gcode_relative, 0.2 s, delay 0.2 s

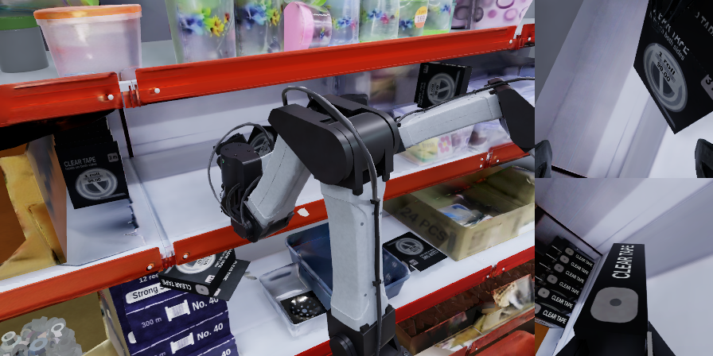R 513 165 425, 87 48 -13, 26 -65 -71, 29. L 445 300 434, 88 -47 8, -12 -39 -91, 90. Camera -257 573 758, 81 -37 -45, -43 -90 -4

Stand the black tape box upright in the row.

T1 G91 G1 X8.9 Y-1.2 Z12.3 A7.4 B5.2 C6.6 S18.4
T2 G91 G1 X2.6 Y-9.7 Z-0.8 A3.2 B-3.1 C1.2 S89.5
